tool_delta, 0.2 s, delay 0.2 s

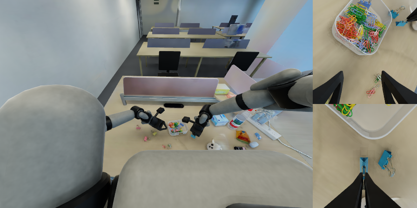R 271 620 318, 0 100 0, 65 0 76, 4. L 51 589 356, 68 73 5, 58 -48 -66, 53. Base. Camera 689, 0 71 71, 100 0 0

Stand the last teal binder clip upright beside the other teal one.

R500500500500500500499 L498494497507483528501 B500500500
